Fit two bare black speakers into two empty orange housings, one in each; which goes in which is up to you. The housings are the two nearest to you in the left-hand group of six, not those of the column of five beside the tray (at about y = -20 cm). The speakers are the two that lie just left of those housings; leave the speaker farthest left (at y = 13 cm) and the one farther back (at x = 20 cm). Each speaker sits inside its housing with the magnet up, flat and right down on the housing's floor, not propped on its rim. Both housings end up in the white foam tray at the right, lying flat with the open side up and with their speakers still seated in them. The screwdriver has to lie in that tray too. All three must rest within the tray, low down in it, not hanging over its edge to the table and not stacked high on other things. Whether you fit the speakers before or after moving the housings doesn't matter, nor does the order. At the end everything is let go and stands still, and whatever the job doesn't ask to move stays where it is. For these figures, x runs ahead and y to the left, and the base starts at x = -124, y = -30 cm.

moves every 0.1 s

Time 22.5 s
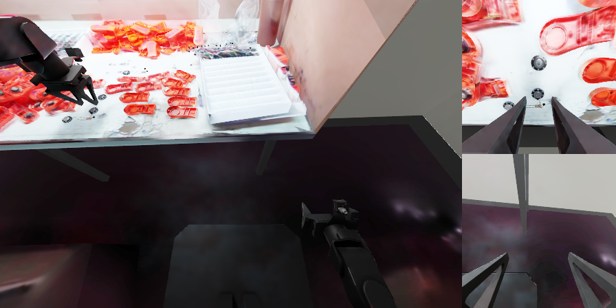C560 R570632281506555584599486502098e579585167 L389582343500600502600500502042e377505270

L498512497
L499512497
L499515496
L500513496
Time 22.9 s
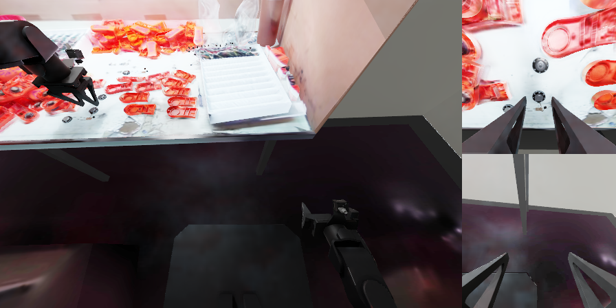C560 R570632281506555584599486502098e579585167 L389584343500600503600500502042e377505271

L500512496
L501511497
L502511497
L502509497
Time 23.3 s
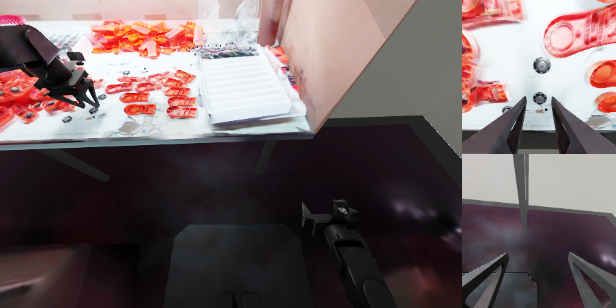C560 R570632281506555584599486502098e579585167 L388585343500600503600500503042e377506271

L502508498
L502508498
L502508498
L503508497
L503508497
L503508497
L503508497
L503508497
L503505499
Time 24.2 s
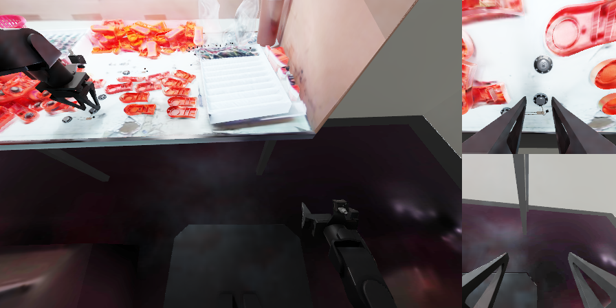C560 R570632281506555584599486502098e579585167 L388587342500600502600500503042e377506271

L502502500
L502501500
L502501501
L502501501
L502500501
hold
L502501501
L502501501
hold
L502501500
L503502500
L505503499
L505503499
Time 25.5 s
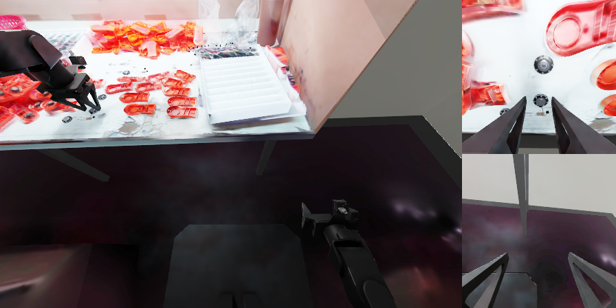C560 R570632281506555584599486502098e579585167 L388588342500600502600500503042e377506271

L504502500
L504501500
L504501500
L504501500
L504501500
L504501500
L504500500
L504500501
L503500501
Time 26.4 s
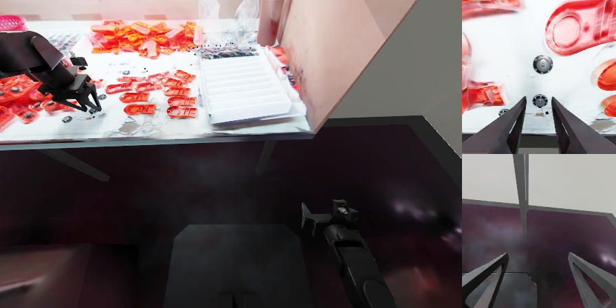C560 R570632281506555584599486502098e579585167 L388588342500600501600500503042e377507271

L502500501
hold
hold
L501499500500500500468
L501499500499501500468
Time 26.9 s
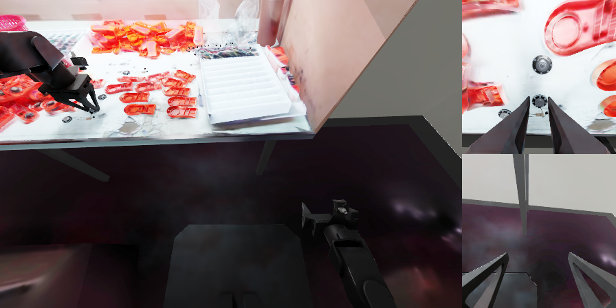C560 R570632281506555584599486502098e579585167 L388588342500600501600500503029e377507271

L501499500500501500481
L501499501500500500487
L501498501500500500487
L501498501500500500487
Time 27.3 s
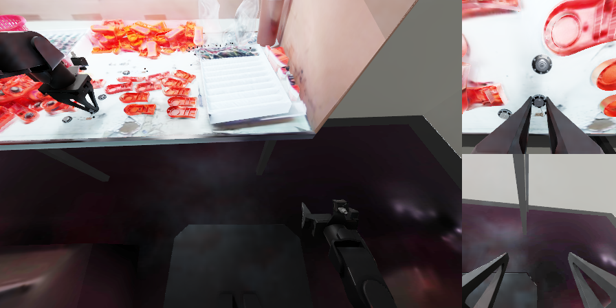C560 R570632281506555584599486502098e579585167 L389588342500600501600500503023e377506271

L501489501
L501479502
L517471503
L531464506503500500490
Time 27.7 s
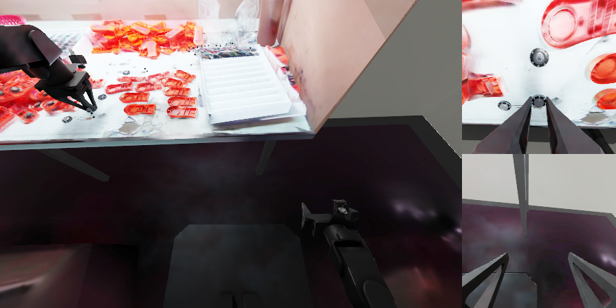C560 R570632281506555584599486502098e579585167 L391584340499600497600501506023e377505271

L542473506503503499490
L545485506503504499490
L544491504502503499490
L529490504502502499490
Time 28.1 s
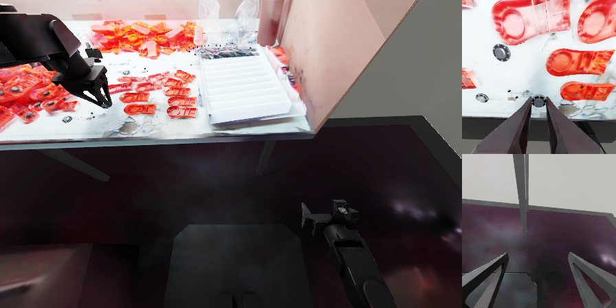C560 R570632281506555584599486501098e579585167 L406581340499600497600501504023e380503275

L527491505502503500490
L526493505
L531493505502502499490
L528493504502502499490
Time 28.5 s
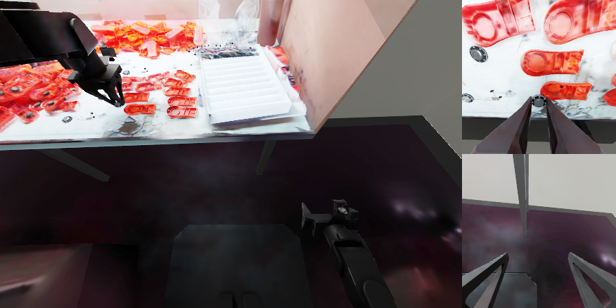C560 R570632281506555584599486502098e579585167 L415581341499600498600501504023e383503279

L517493504
L514495503e506493505
L512496504e506493505
L511497503
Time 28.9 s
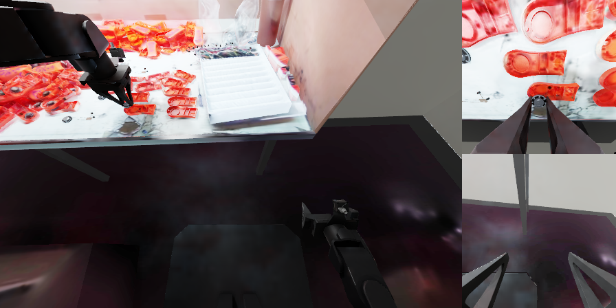C560 R570632281506555584599486502098e579585167 L420582341500600498600500504023e385502281

L509495504
L508495503
L503496503
L498497503
